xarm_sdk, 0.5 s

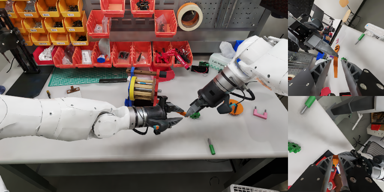R 488 -85 148, -17 53 -83, -72 51 48, 13. L 484 -60 141, 38 -87 -32, -48 11 -87, 27. Camera 85 38 672, 67 7 -74, 10 -99 0
right.set_servo_cartesian([487.8, -84.6, 147.9, 150.0, 17.1, -135.0])
right.set_gripper_position(137)
left.set_servo_cartesian([484.1, -59.6, 141.0, -110.1, -22.5, -148.8])
left.set_gripper_position(276)

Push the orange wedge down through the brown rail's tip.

right.set_servo_cartesian([487.7, -84.6, 147.7, 150.0, 17.2, -135.0])
right.set_gripper_position(0)
left.set_servo_cartesian([488.3, -62.1, 140.8, -110.1, -21.8, -148.4])
left.set_gripper_position(0)
